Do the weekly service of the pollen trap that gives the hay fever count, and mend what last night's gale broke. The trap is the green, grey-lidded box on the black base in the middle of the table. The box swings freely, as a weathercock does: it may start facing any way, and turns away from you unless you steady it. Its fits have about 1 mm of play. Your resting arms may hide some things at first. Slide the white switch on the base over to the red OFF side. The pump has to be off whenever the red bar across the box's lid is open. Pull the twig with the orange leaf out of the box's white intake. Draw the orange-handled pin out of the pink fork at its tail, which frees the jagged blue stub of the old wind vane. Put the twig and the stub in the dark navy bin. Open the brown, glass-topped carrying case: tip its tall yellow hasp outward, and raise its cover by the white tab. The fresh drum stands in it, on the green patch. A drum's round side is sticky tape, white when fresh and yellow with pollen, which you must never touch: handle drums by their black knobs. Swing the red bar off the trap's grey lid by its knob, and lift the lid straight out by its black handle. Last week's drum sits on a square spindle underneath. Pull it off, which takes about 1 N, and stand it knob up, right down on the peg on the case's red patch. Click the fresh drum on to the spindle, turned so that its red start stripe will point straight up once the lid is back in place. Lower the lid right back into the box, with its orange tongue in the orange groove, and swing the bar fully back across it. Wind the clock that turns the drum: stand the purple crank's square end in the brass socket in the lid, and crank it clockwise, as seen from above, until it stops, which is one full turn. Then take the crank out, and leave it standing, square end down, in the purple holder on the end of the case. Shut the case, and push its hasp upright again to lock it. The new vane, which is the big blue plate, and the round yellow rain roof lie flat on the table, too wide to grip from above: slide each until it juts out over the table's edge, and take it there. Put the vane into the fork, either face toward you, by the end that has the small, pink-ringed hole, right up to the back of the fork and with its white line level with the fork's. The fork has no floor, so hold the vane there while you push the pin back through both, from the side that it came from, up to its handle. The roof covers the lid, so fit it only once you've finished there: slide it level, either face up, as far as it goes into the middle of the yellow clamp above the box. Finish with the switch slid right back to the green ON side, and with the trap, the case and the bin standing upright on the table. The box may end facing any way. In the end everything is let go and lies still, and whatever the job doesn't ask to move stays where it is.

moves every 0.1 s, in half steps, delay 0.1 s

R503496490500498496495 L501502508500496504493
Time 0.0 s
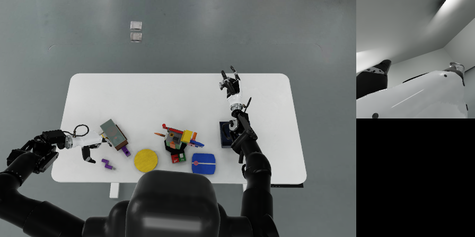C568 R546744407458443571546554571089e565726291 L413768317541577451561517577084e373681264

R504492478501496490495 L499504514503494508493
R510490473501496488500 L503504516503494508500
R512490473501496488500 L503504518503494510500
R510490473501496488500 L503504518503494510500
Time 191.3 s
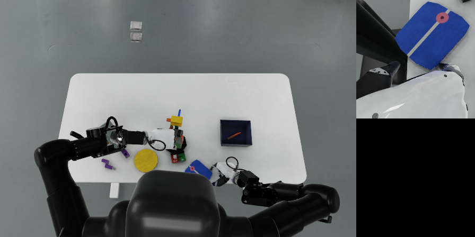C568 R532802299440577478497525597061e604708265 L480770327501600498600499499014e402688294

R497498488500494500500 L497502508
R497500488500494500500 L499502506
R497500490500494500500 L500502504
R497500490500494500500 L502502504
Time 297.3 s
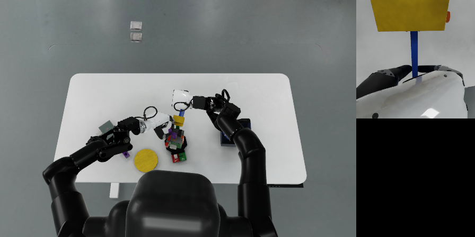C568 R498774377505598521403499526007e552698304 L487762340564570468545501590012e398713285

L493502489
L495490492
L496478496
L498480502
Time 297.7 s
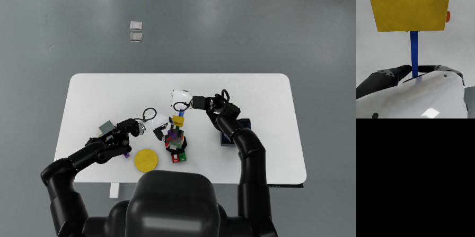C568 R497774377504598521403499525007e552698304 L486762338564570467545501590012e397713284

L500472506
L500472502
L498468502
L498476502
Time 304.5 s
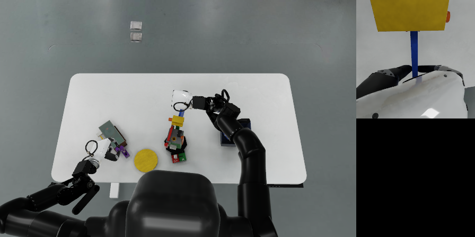C568 R497774377504598520403499525007e552698304 L428779325569570520472500596012e372705252

L498510496
L500504498
hold
hold
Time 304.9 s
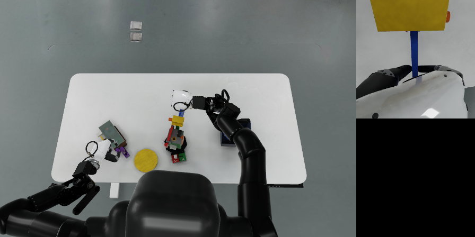C568 R497774377504598520403499525007e552698304 L428780325569570520472501596012e372706251

hold
L502504498502498500493
L504504496504498502493
L503506494504500502493
L505504494504500502493
L503504494504500502493
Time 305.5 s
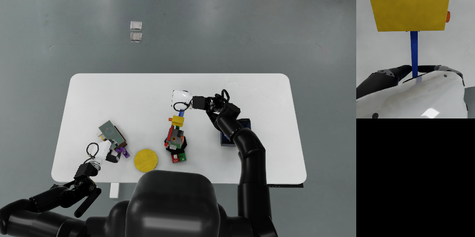C568 R497774377504598520403499525007e552698304 L429781324567570522471497596012e373708251

L504504496e503518482
L504504496504500502493e504520480
L503514486502498502493
L503508490504498502493
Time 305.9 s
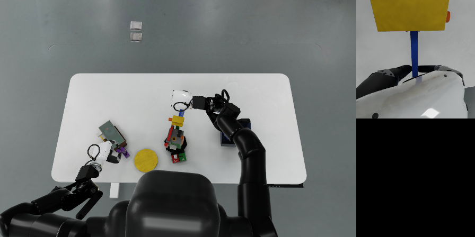C568 R497774377504598520403499525007e552698304 L429781324566570525471493596012e373711248

L503504494504500504493
L503506494504500502493e506522477
L504502498e508522473
L501514486
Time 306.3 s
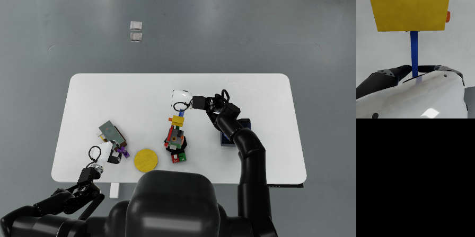C568 R497774377504598520403499525007e552698304 L430781324565570528471488595012e374713246

L500506494
hold
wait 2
L498504502
L498508502
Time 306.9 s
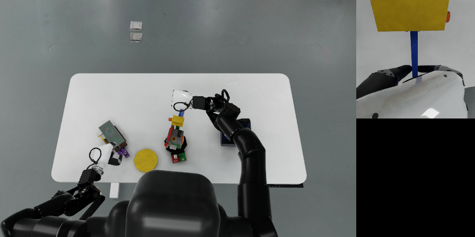C568 R497774377504598520403499525007e552698304 L430782322565571527471490595012e375715244

L498510502
L500510500e509518483
L500510500e508520479
L503518490
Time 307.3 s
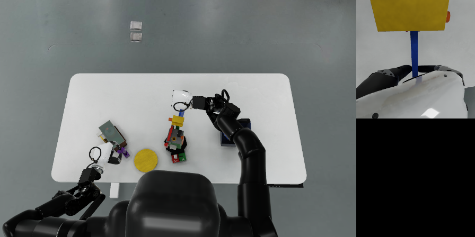C568 R497774377504598520403499525007e552698304 L430783324565570528471488595012e375716243

L500514494
L496516494
L495518492e507514485
L495520492e508516481
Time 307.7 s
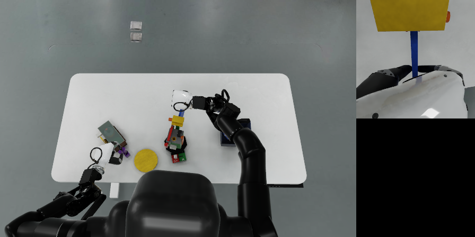C568 R497774377504598520403499525007e552698304 L430784324566570529472487595012e376718242

L499522486
L497522486494500502493
L493524487494500502493
L493526487494498502493
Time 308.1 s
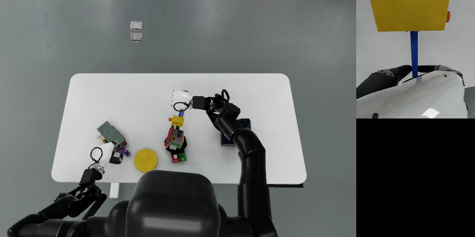C568 R497774377504598520403499525007e552698304 L431784325566569530472486595012e378720240

L493528487492498503493e509514485
L493530485492498503493e509514483
L494532480490498501493
L492532481490498501493
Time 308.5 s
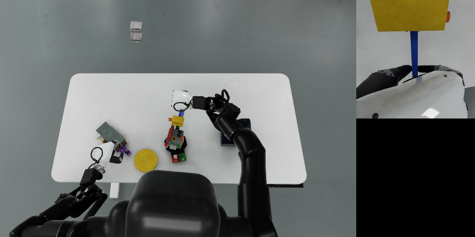C568 R497774377504598520403499525007e552698304 L431784325566568531472485595012e379722239

L490532481490498503493
L490532481490498503493
L488530481488498503493
L488530481488498503493
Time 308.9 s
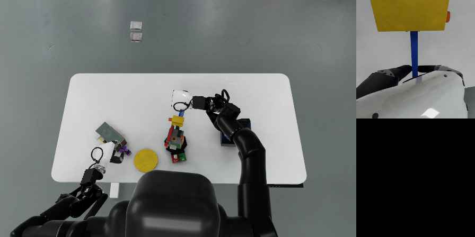C568 R497774377504598520403499525007e552698304 L432784326567568531472485595012e379722239

L488530481488498505493
L488530481490498505493
L492528481490500503493
L495520486494500500493
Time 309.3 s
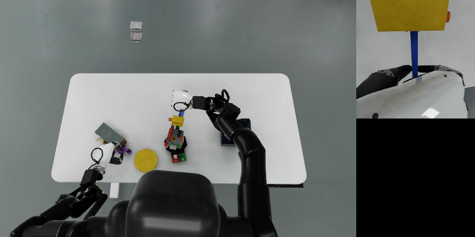C568 R497774377504598520403499525007e552698304 L431786324566570529471487595011e379722238

L497510492496500500495
L496510494496498502495
L498508494496500500495
L500506494
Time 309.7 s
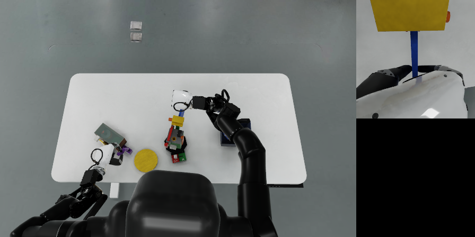C568 R497774377504598520403499525007e552698304 L430787323565570528471488595010e379722238

L498506496
L496506496
L496506496
L496506496
L498506496
L498506496
L498506496
L498506496
L498506496
L498504496
L498504496
L500502498
L500500500
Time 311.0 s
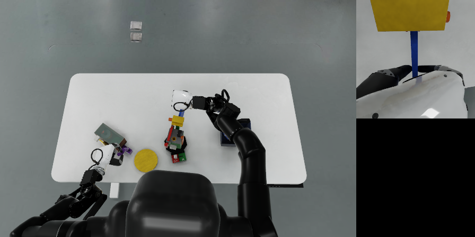C568 R497774377504598520403499525007e552698304 L430788323566570528472489595010e379722239

L500496502492504505495
L500492506487508509495
L501488512487512509495
L501488514489512509495
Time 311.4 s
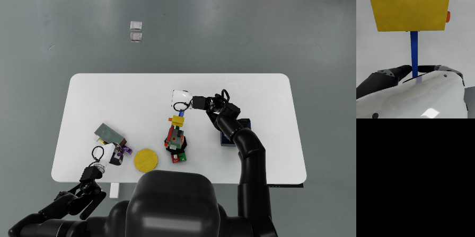C568 R497774377504598520403499525007e552698304 L430788323564575520476495597010e378720241

L501488514489512511495
L503486514487512509495
L505486516487512509495
L503486516489512511495e504498528
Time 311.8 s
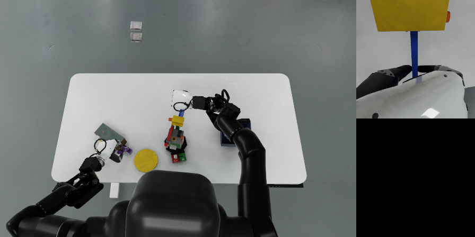C568 R497774377504598520403499525007e552698304 L431787325559580506484505599010e377718247

L503488516493510509495e506500522
L507490513494506504495
L507490511494506504495
L507492509496506504495
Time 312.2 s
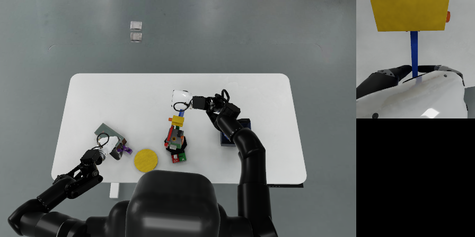C568 R497774377504598520403499525007e552698304 L431786326554584496490512599010e377717251

L505492510498506504495
L507492509496506504495
L507492511495506506495
L507490511495506506495
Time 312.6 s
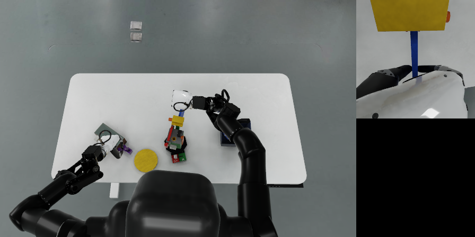C568 R497774377504598520403499525007e552698304 L431785327550586490493516599010e378717255

L507490511496506504495
L507492511496506504495
L507494507
L507492507
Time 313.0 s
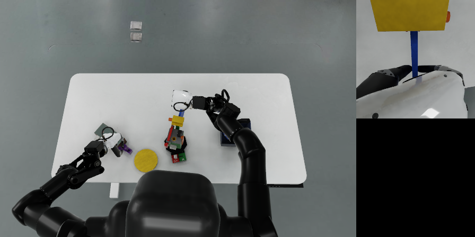C568 R497774377504598520403499525007e552698304 L432785328546587484496520598010e379716258

L504496504
L504496504
L504496504
L504496504
L504496504
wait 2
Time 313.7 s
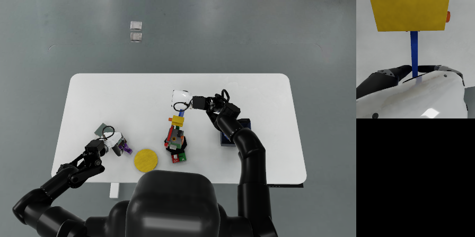C568 R497774377505598520403499525007e552698304 L432784329546587484496520598010e379717259

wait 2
L502500498
L502500496498500502495
L503500494
L505498494498502502495
L504498496
L504498496498500502495
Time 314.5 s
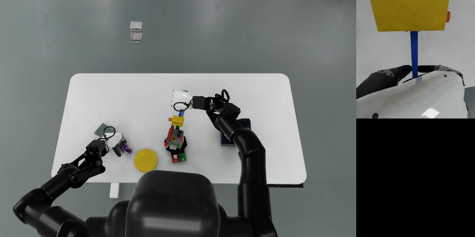C568 R497774377505598520403499525007e552698304 L433784328545588483496521598010e380717259

L504500496498500504495
L506500496
L506498496498500502495
L504500496e491452533
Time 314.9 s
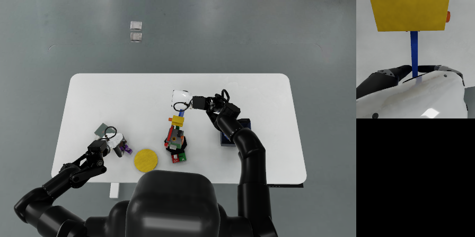C568 R497774377505598520403499525007e552698304 L434784326544588482496522597010e380716260

L498494504e490456529
L487484517504500506495
L495496506
L497494508e501512490
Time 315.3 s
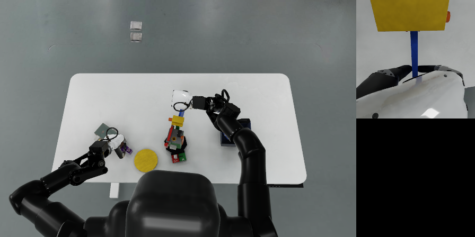C568 R497774377505598520403499525007e552698304 L434784326543588481496523597010e379709265

L496496504e501518486
L496500500e501520484
L496500500e501520484
Le501520484
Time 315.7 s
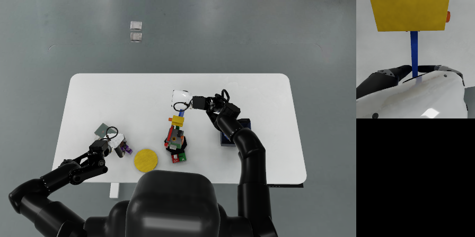C568 R497774377505598520403499525007e552698304 L434784326542589481496522597010e379708266

Le501520484
Le501520484
Le501520484
L498500498
L498500494
L499502492e497484506
L502504496e499486510
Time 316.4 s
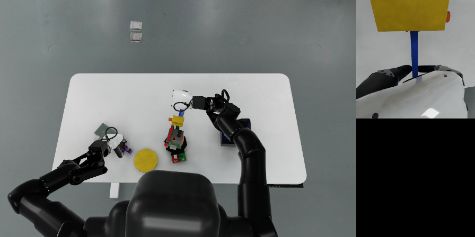C568 R497774377505598520403499525007e552698304 L433785325542589481496523597010e378708266

L503496508
L502502504
L502504500
L504504500
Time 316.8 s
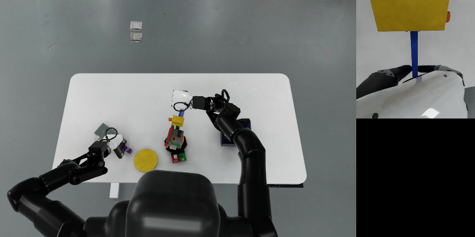C568 R497774377505598520403499525007e552698304 L433785326542589481496522597010e378706267

L502506500
L502508498
L502506498e503490510
L504504498e501490510
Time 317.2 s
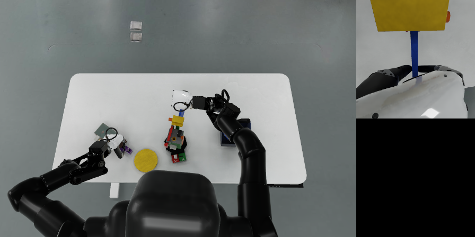C568 R497774377505598520403499525007e552698304 L433786325542589481496523597010e379706267

L500494506
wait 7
L500502500
L500506498
L500506498
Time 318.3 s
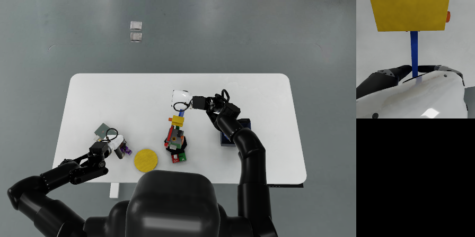C568 R497774377505598520403499525007e552698304 L433786326542589482496522597009e379705268

L500508496
L502510496
L502508496
L502508496e503490510
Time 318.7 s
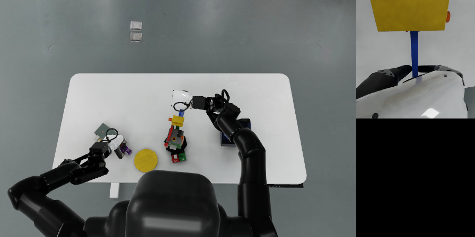C568 R497774377505598520403499525007e552698304 L433787326542589482496522598009e379706268

L502510496e503490512
L499500506
L500504502
L500506500
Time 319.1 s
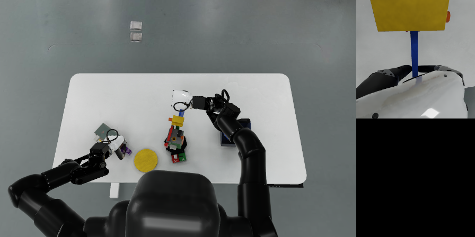C568 R497774377505598520403499525007e552698304 L433788325542589482496522597009e379705270

L500506498
L502506498
L502508498e505494510
L502508496e505492512
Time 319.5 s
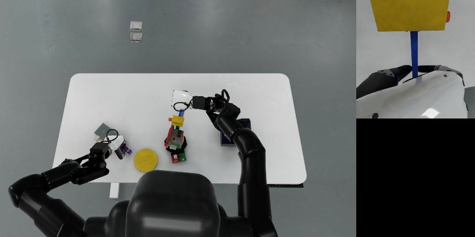C568 R497774377505598520403499525007e552698304 L433789325542589481496522597009e379705270

L500500504
hold
hold
hold
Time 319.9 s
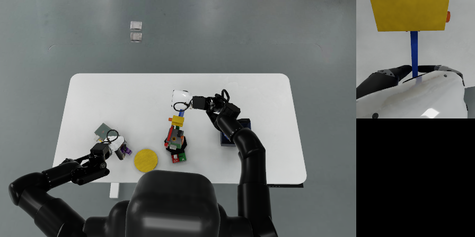C568 R497774377505598520403499525007e552698304 L433789325542589481496522597009e380704271

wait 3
L502502500
L500504500
L500506500
L500506500
L500504498500500500538
L500504498500500500538
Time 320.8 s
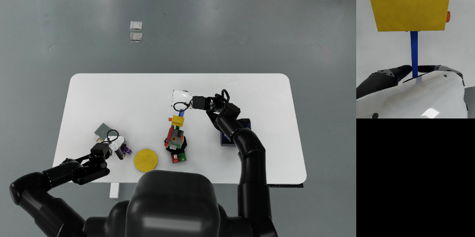C568 R497774377505598520403499525007e552698304 L433790326542589482496522597012e380704271

L500504496500500500523
L495506492498500502515
L495508492496500502514e502494506
L495508492496500502513
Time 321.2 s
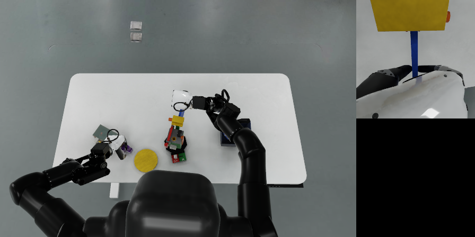C568 R497774377505598520403499525007e552698304 L434789327543589483496521598026e380704271

L495508492498500502513
L495508490498500502512
L495508490496500502512
L493510491496500502511
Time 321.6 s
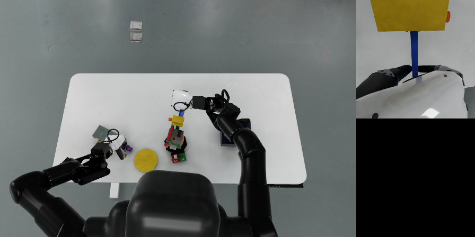C568 R497774377505598520403499525007e552698304 L434789327543589483496520598028e380703272

L493510491496498502510
L493510491496498502510
L493510491496500502510
L493510491496500502510
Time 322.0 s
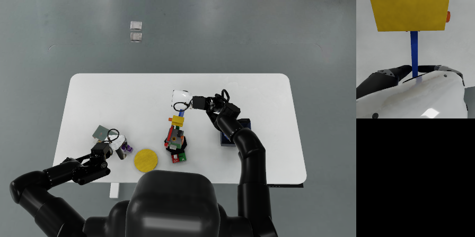C568 R497774377505598520403499525007e552698304 L434789327543589483496521598028e380703272

L493498491496500502511
L493486489496500502511
L491476493498498502509
L494472497500498500505
L498478500
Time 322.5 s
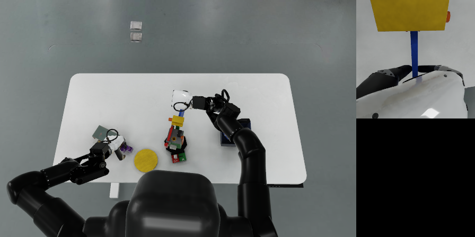C568 R497774377505598520403499525007e552698304 L434786325542589481496522597038e379701272

L492478501e496470504
L488474501e494464502
L489462511
L488468503502498498500
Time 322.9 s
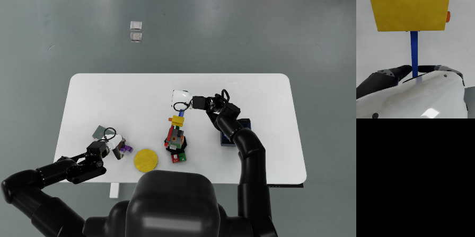C568 R497774377505598520403499525007e552698304 L432781325543589481496523597038e378696271

L488478501
L480484502
L476486502500498496500e491472491
L472486502500496496500e491470489
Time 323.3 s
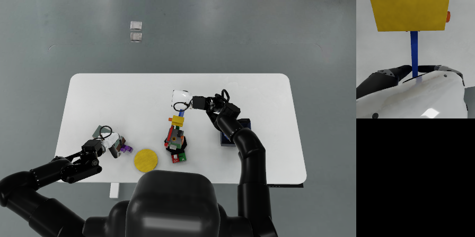C568 R497774377505598520403499525007e552698304 L430778325545588481495523597038e376692269

L469480511502496498500
L468484507502496496500
L466486505500494496500
L466488503500494496500
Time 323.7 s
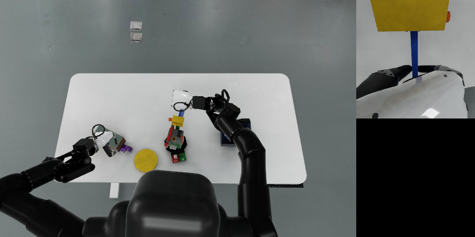C568 R497774377505598520403499525007e552698304 L425774326548586483494523597038e374688266

L472490500
L470494500500494496512
L468496503500492494512
L464498501500492494506
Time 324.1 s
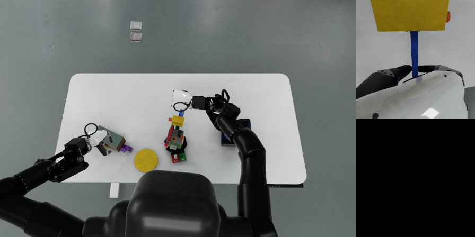C568 R497774377505598520403499525007e552698304 L420772327552584485492523597045e373685263

L466498501497494492500
L464500501497492492500
L464498503500492494500
L466498501500492494500
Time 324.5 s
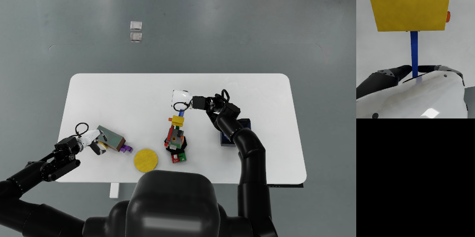C568 R497774377505598520403499525007e552698304 L414772327558581487489524596047e371684260

L478500500
L478506500500494494512
L474508502499492490512
L464510503497490490507
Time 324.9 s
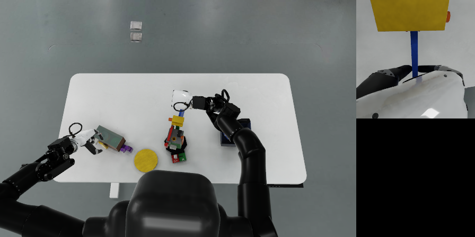C568 R497774377505598520403499525007e552698304 L409771328562578490486524596054e371684258

L468510501497490490500
L468512501499490490500
L476510500499494492500
L476512500499492492512
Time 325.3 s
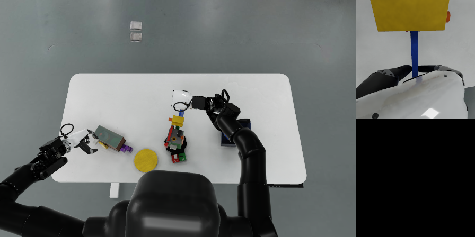C568 R497774377505598520403499525007e552698304 L404773329569572493482526595056e370685257

L476514502499492490512
L470516500497490490507
L472516500497490488500
L474516500499490488500
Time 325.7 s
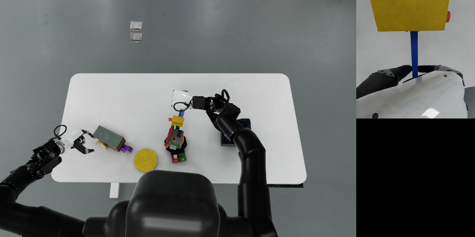C568 R497774377505598520403499525007e552698304 L398775330574567498478527594066e370686257

L484512499498494494500
L486518499497494492507
L486522503499492488507
L482528499497490488500
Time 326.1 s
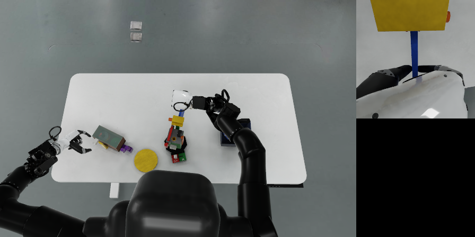C568 R497774377505598520403499525007e552698304 L394777332579561502475529592070e371689258

L484528499497490488500
L486526499499492488500
L496528498499494490500
L504528498498496494500
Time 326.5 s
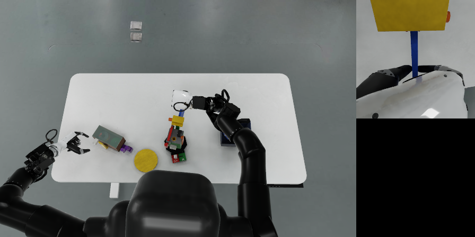C568 R497774377505598520403499525007e552698304 L391782332583555507472531591071e372694259

L508526497498496494500
L506522500500496494500
L504520498498496494500
L504518498
